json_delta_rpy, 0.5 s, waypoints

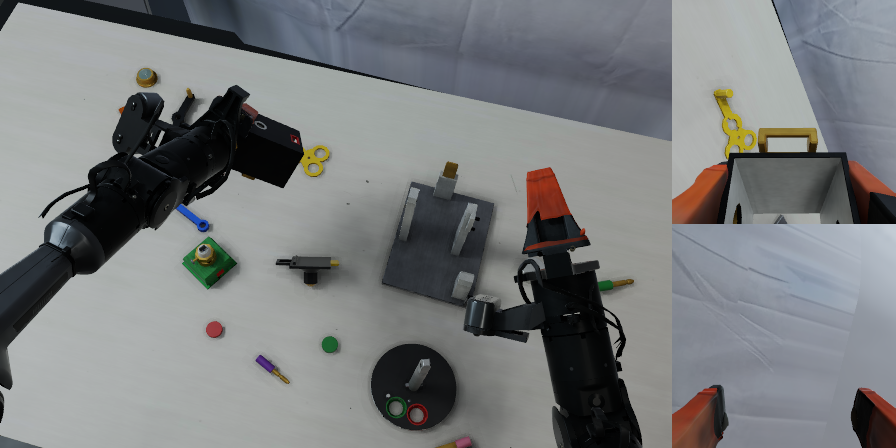R 388 -148 367, 86 40 31, -43 24 87, 70. L 478 205 199, 77 -11 -63, 56 -37 74, 58. Camera 68 -32 895, 41 10 -91, 25 -97 0

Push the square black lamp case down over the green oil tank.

{"right": {"position": {"x": 0.3, "y": 0.0, "z": -0.8}, "rotation": {"roll": 0.0, "pitch": 0.2, "yaw": 0.0}, "grip": 0.69}, "left": {"position": {"x": -3.1, "y": 53.1, "z": 16.6}, "rotation": {"roll": 28.5, "pitch": -9.5, "yaw": -18.0}, "grip": 0.17}}
